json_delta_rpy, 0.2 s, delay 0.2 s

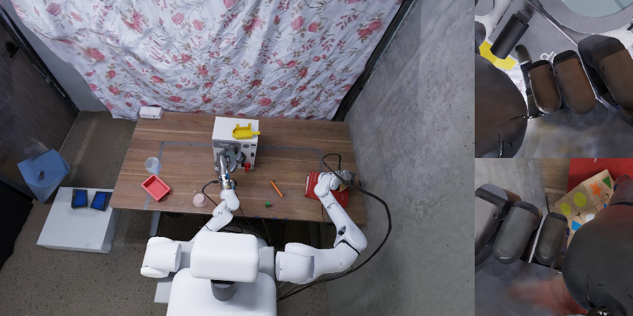R 521 -611 79, -32 -42 -85, -62 77 -14, 67, tips -72 -123 234, -71 -204 233, -25 -141 141, -5 -144 132, 11 -151 128. L 584 10 271, 80 -57 -17, 58 81 0, 35, tips -71 142 216, -74 190 221, -35 149 125, -21 153 116, -2 162 108. Camera -126 -21 1383, 52 2 -86, 7 -100 2

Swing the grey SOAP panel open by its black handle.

{"right": {"position": {"x": -0.8, "y": 37.0, "z": 23.8}, "rotation": {"roll": 3.7, "pitch": -2.4, "yaw": 1.9}, "grip": 0.75}, "left": {"position": {"x": 1.7, "y": -0.4, "z": -0.6}, "rotation": {"roll": 0.3, "pitch": 0.2, "yaw": 0.3}, "grip": 0.13, "thumb": {"thumb_x": 2.9, "thumb_y": 5.3, "thumb_z": -1.9}, "index": {"index_x": 3.0, "index_y": -6.6, "index_z": -1.7}}}
